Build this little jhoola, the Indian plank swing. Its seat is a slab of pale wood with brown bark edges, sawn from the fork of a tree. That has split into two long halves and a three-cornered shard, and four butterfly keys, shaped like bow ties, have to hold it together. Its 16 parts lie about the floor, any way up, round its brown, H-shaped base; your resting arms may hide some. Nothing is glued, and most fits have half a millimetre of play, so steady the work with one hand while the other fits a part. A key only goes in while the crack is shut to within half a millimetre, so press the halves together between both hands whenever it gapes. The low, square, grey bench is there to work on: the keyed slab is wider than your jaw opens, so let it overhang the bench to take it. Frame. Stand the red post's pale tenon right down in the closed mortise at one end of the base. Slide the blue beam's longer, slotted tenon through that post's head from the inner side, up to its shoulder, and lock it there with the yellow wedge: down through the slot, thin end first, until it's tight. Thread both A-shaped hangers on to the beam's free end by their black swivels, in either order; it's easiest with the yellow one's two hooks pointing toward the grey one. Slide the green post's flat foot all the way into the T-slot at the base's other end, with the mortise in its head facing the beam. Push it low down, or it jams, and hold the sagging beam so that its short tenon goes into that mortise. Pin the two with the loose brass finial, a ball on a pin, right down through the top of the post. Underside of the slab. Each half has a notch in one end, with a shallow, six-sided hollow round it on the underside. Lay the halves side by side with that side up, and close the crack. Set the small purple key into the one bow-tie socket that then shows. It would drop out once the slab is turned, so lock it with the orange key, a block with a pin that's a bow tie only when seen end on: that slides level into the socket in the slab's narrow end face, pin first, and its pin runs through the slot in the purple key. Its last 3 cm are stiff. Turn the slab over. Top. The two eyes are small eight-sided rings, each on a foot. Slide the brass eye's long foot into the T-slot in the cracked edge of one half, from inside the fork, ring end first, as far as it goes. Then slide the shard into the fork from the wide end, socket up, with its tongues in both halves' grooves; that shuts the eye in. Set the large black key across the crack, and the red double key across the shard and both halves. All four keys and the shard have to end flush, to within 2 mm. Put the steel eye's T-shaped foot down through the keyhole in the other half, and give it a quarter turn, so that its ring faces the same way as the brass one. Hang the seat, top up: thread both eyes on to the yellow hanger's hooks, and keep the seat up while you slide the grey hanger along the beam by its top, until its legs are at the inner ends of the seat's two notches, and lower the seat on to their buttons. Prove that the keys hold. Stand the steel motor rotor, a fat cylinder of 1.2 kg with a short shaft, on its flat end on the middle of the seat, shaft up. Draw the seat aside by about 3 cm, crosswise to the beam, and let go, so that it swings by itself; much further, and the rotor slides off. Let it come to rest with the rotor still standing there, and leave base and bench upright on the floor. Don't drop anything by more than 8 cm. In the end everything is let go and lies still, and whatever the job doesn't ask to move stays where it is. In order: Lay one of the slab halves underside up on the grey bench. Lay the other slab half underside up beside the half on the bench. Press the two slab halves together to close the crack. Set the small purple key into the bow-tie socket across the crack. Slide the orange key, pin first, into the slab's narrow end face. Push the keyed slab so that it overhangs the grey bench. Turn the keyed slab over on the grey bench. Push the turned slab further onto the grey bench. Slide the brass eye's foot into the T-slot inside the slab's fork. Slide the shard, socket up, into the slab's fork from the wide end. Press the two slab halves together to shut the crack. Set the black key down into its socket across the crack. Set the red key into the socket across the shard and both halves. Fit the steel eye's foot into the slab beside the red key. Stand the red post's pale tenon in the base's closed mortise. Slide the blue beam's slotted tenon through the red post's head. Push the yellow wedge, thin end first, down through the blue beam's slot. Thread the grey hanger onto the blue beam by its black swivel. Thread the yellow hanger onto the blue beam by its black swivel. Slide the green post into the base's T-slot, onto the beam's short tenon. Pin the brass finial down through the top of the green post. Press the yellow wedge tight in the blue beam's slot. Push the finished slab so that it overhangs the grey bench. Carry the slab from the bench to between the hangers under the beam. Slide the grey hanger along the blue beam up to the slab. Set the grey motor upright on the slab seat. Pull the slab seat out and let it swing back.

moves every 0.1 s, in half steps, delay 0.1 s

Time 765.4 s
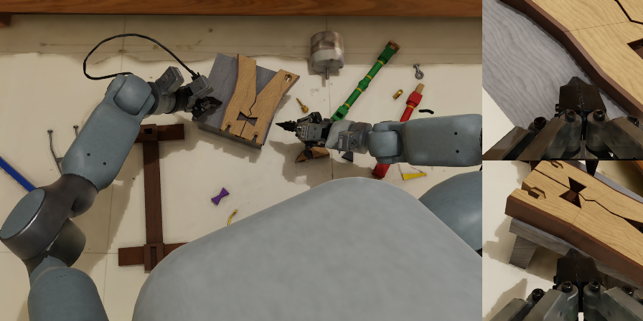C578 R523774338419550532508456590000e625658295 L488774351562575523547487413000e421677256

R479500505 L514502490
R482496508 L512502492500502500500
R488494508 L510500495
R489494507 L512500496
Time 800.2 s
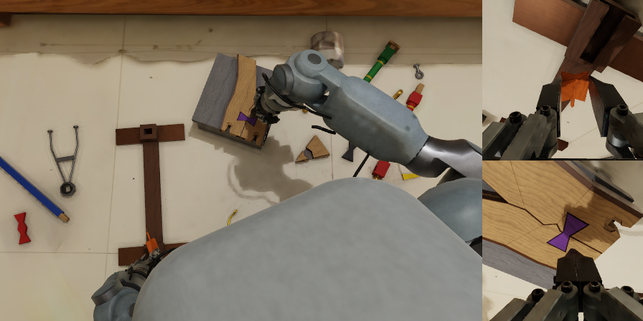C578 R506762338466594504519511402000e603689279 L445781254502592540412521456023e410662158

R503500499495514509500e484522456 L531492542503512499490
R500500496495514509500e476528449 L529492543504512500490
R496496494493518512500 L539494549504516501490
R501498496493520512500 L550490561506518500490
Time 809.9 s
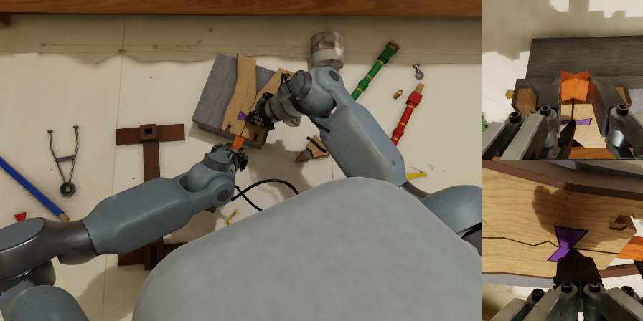C578 R503771339450586507489502401000e588700256 L497774321517586548406500534024e411676245

R505508491 L486506491
R505508491 L493504491
R505508491 L498502495
R505508491 L500502496
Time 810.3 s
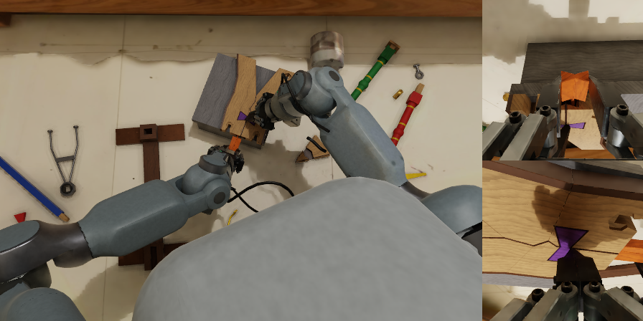C578 R503771339450586507489502401000e588700256 L496775320517586548406499534024e410676244

R505508491 L500502496
R505508491
R505508491
R505508491
R505508491
R505508491 L500502500
R505508491
R505508491
R505508491
R505508491
R505508491
R505508491
R505508491
R505508491
R505508491
R505508491
R505508491
R505508491
R505508491
R505508491
R505508491
R505508491
R505508491
R505508491
R505508491
R505508491 L501500503
R505508491 L502500505
R505508491 L502500505
R505508491 L502500505
R505508491 L503500503
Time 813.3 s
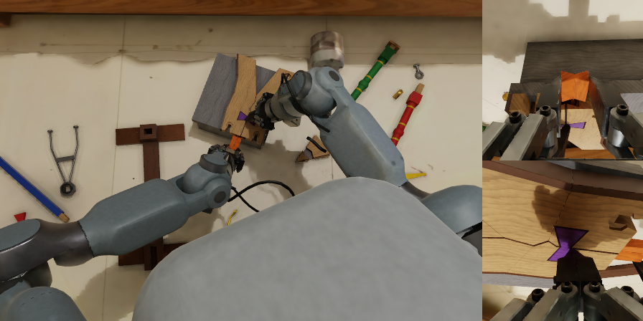C578 R503771339450586507489502401000e588700256 L496775321517586548406499534024e410676244

R505508491 L504500501
R505508491 L502500501
R505508491 L501498503
R505508491
R505508491 L501496503
R505508491 L502496501
R505508491 L504496501
R505508491 L504496501
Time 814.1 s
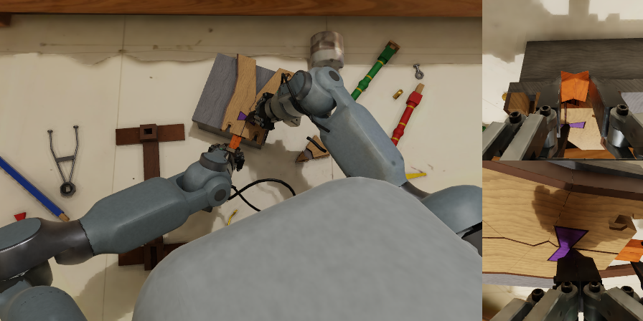C578 R503771339450586507489502401000e588700256 L496775321517586548406499534024e410676245

R505508491 L506498502
R505508491 L504498501
R505508491 L501500503
R505508491 L501498503e498492510
R505508491 L500496504e498492510
R505508491 L501494503
R505508491 L504494501
R505508491 L506496502
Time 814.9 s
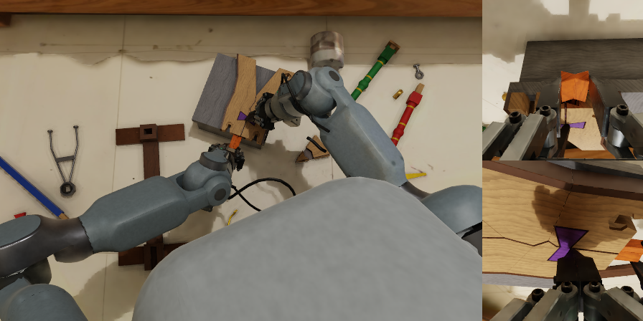C578 R503771339450586507489502401000e588700256 L496775321517586547406500534024e410675246

R505508491 L507498503
R505508491 L507498505
R505508491 L506498507
R505508491 L500500500
R505510491
R505510491
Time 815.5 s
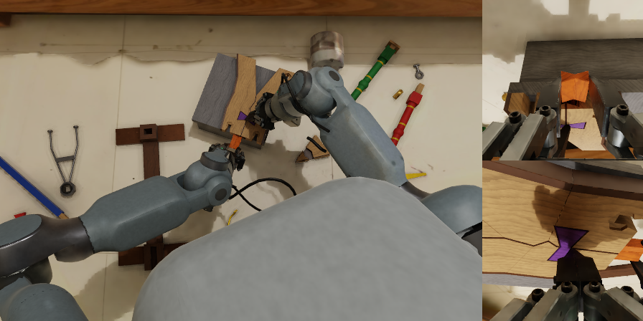C578 R503771339450586507489502401000e588700256 L496775322517586547406499534024e410675246

R505508491
R505508491
R505508491 L500498496497500501490
R505508491 L498496489495500502490
R505508491 L497496490
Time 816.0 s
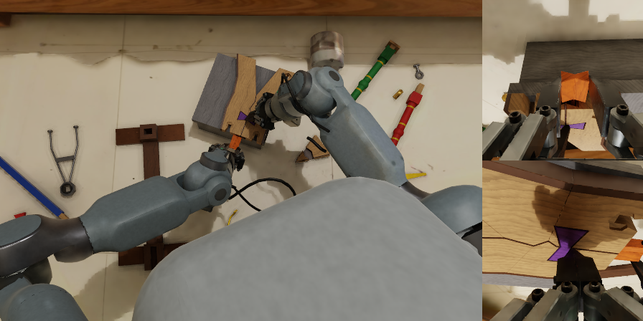C578 R503771339450586507489502401000e588700256 L496775321516587547406499534024e410675246

R505508491 L501496496
R505508491
R505508491
R505508491
R505508491
R505508491
R505508491
R505508491
R505508491
R505508491 L499500504
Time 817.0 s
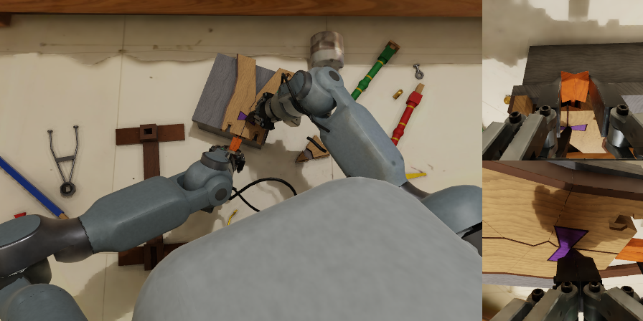C578 R503771339450586507489502401000e588700256 L496775320516588546406499534024e410675246

R505508491 L499498504
R505508491 L499498504
R505508491
R505508491
R505508491
R505508491
R505508491
R505508491
R505508491
R505508491 L502502501499500497490
R505508491 L502502501496500494490
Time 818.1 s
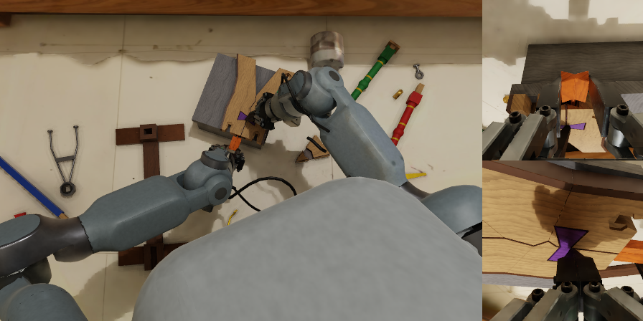C578 R503771339450586507489502401000e588700256 L496775320516588545406500534024e410675246

R505508491
R505508491
R505508491
R505508491
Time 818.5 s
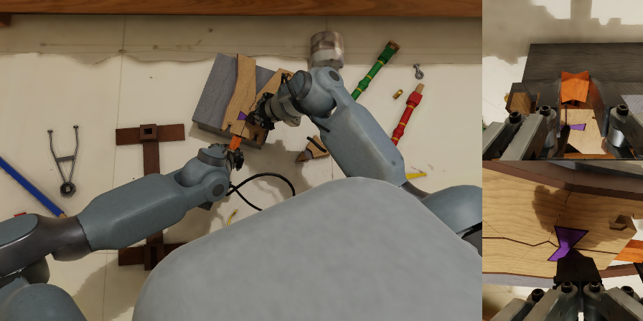C578 R503771339450586507489502401000e588700256 L496775321518588544406502534024e409674246

R505508491
R505508491
R505508491
R505508491
R505508491 L499500502499500497490
R505508491 L501500503498500495490
R505508491 L500500506
R505508491 L500500506
R505508491 L500498504
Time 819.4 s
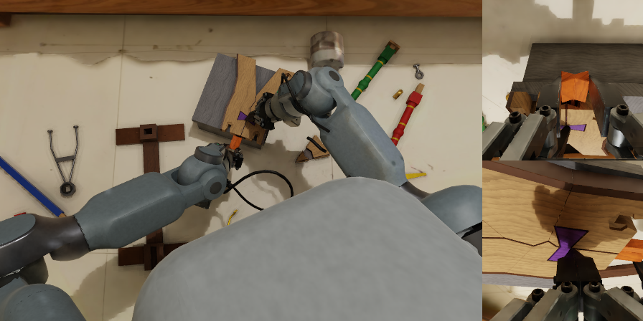C578 R503771339450586507489502401000e588700256 L496775321520588543406505534024e409674246

R505508491 L502498505
R505508491 L503496503e500492513
R505508491 L505494504e499490515
R505508491 L506496502
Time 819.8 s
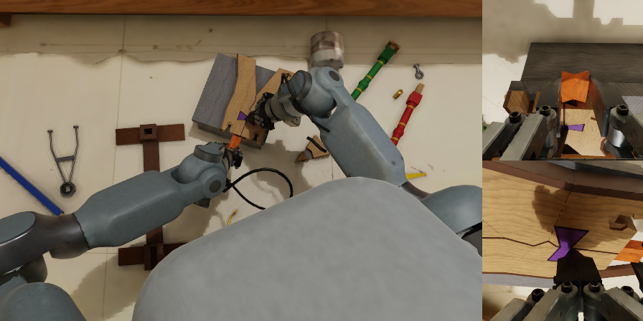C578 R503771339450586507489502401000e588700256 L495775321520588543406505534024e409673247

R505508491 L508498501
R505508491 L506500500
R505508491 L504502501
R505508491 L501500503
R505508491
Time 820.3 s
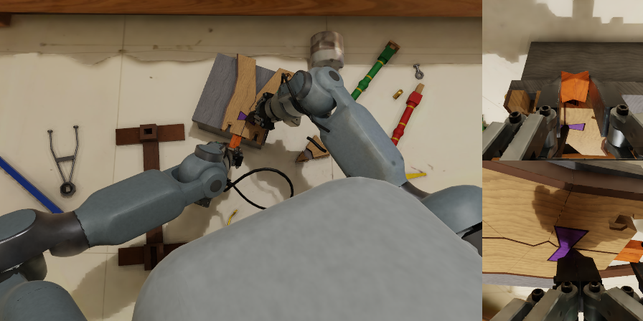C578 R503771339450586507489502401000e588700256 L496775322520588543406505534024e409673248

R505508491 L501496503
R505508491 L501494503
R505508491 L503494503
R505508491 L506494502
R505508491 L506498502
R505508491 L507502503e502496511
R505508491 L506502502e502494511
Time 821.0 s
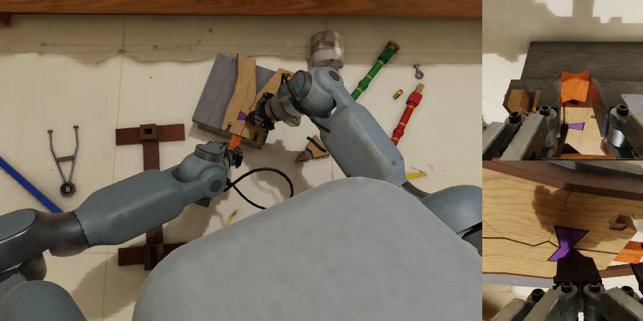C578 R503771339450586507489502401000e588700256 L496775322520588543406504534024e409672248

R505508491 L500500504
R505508491 L500496506
R505508491 L500494506
R505508491 L502496507
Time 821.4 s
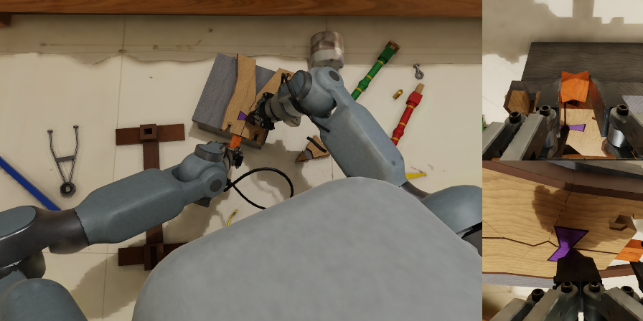C578 R503771339450586507489502401000e588700256 L496775322520588543406505534024e409671250

R505508491 L504498508
R505508491 L505498508
R505508491 L507498511
R505508491 L500500500
R505508491
R503508491
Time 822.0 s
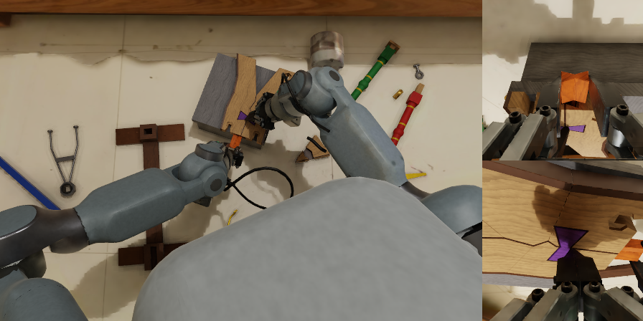C578 R503771339450586507489502401000e588700256 L496775322520588543406505534024e409671250

R503510491
R503508491 L504498501
R503508491 L504498495497502501490
R503508491 L504498489497502503490
R503508491 L503498491
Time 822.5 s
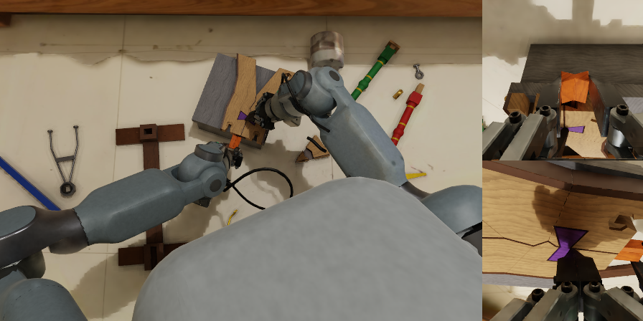C578 R503771339450586507489502401000e588700256 L496775321519589542406504534024e409671250

R503508491 L505498493
R505508491 L501500496
R505508491
R503508491
